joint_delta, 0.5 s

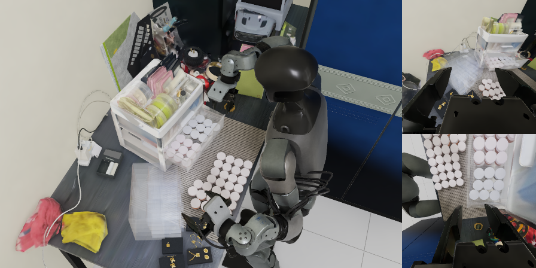R joints -64 -61 39 -33 21 71 67, 237 -96 168, 2 37 -93, 99 -13 -3, 41. L joints 11 17 78 -42 -24 50 -83, 157 277 231, 90 -36 -24, -36 -93 5, 82. Camera -49 713 1239, 23 -53 -82, -91 -40 0

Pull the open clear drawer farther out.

R493499494498496502500499
